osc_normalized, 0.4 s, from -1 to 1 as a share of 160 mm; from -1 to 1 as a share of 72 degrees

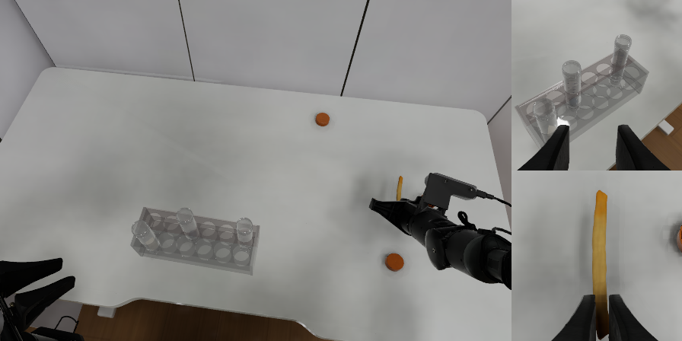R 359 -302 61, 61 4 -79, -15 -97 -17, 7. L 100 218 273, 64 -57 -51, -65 -76 2, 25. Camera 19 -49 749, 49 6 -87, 13 -99 0

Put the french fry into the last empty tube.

[0.042, 0.516, 0.266, 0.383, 0.127, -0.360, 0.94, 0.000, 0.000, 0.000, 0.000, 0.000, 0.000, 0.47]
